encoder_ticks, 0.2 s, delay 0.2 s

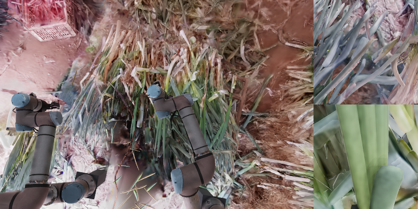R joints 118 -36 46 -99 -105 31, 695 0 535, 12 -23 -96, 5 97 -23, 28. L joints 105 -83 101 -106 -90 -10, 471 710 641, -1 0 -100, -42 91 0, 87. Camera 405 5 1937, 16 3 -99, 17 -99 0
3395,1634,2567,926,855,2404,28,3238,1099,3193,839,1023,1938,87

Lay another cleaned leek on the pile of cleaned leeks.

3382,1574,2603,944,856,2389,0,3238,1099,3193,839,1023,1938,87
